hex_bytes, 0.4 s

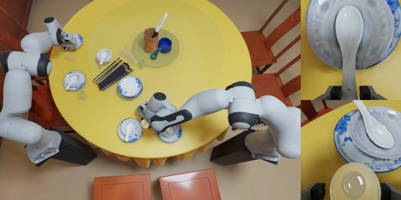R -40 1216 346, -29 92 -28, -67 1 74, 64. L -659 1204 944, 0 100 -1, 100 0 -5, 22. Camera 1264, -1 92 39, 100 1 0

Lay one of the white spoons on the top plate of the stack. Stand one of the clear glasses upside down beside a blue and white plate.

7FB7FD80B7FB80B80072D8098018067FE806803F19
